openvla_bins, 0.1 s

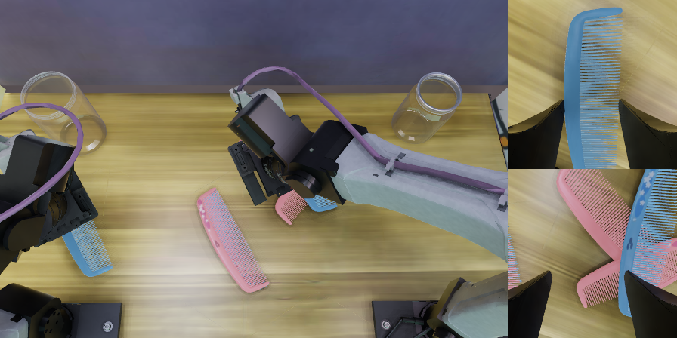R 35 13 697, -21 -8 97, 89 -43 16, 72. L -306 75 674, -26 -9 96, 87 -46 19, 53. Camera 717, 1 -36 -93

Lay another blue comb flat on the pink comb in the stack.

135 120 132 126 130 131 214 128 128 128 128 128 128 126
